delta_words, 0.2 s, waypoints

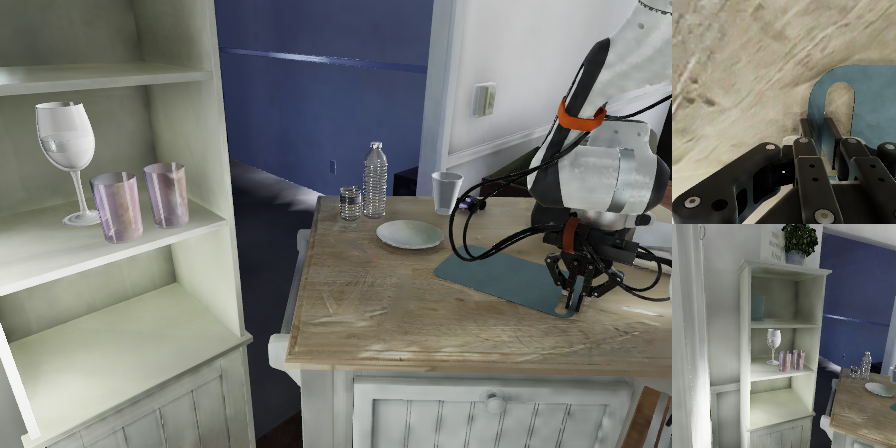R 454 483 725, -2 100 -1, -79 -1 61, 14. Camera 496, 0 40 92, 100 0 0

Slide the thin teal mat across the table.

R left 4 up 5 near 4 close 13
